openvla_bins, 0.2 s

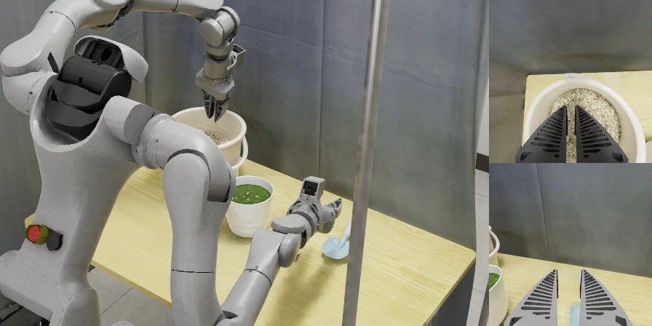R 205 92 1947, 36 -19 91, 92 21 -32, 44. L -84 -132 2206, -8 61 79, 78 53 -33, 14. Camera 1289, 0 -84 -55

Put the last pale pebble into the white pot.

128 128 128 128 128 128 96 127 152 149 133 122 131 33
